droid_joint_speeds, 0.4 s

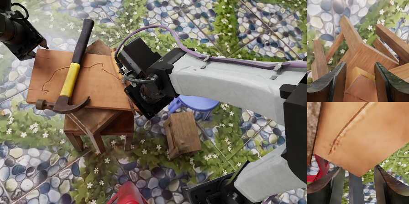R joints 27 101 57 -36 6 2, 273 -191 11, 20 -1 -98, 40 -91 9, 37. L joints -20 149 129 -41 1 -45, 546 80 6, 44 -17 -88, 34 -87 35, 35. Camera 96 -40 589, 31 -25 -92, -31 -94 15

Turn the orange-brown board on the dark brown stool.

[-0.30, 0.21, 0.26, -0.16, -0.25, -0.86, 0.58, 0.06, -0.16, -0.23, -0.31, -0.07, -0.58, 0.61]
